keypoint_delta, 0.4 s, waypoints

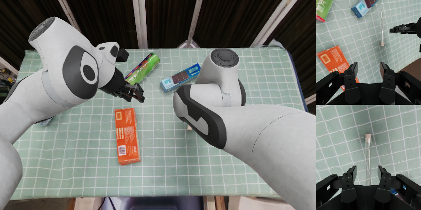R 176 725 282, 1 100 0, -97 1 23, 44. L -67 589 251, 47 88 -7, 85 -47 -25, 46. Camera 844, 2 93 36, 100 -2 0

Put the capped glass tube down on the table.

R500501503504500499495500501 L500500500504498499496502501
